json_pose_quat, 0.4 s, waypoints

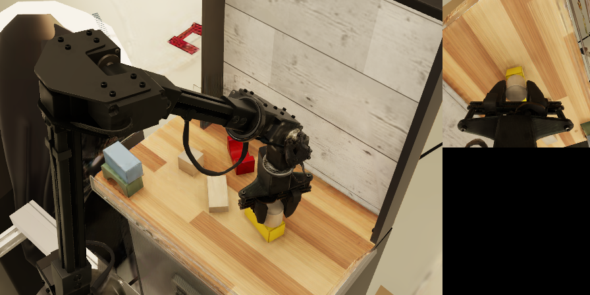R 280 -49 57, 1 0 -100, -87 50 -1, 28. Camera -99 -299 677, 50 45 -74, 67 -74 0
{"arm": {"position": [0.280, -0.049, 0.057], "rotation": [0.003, -0.499, 0.866, -0.001], "gripper": 0.028}}

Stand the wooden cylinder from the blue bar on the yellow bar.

{"arm": {"position": [0.278, -0.046, 0.051], "rotation": [-0.006, -0.502, 0.865, 0.006], "gripper": 0.052}}
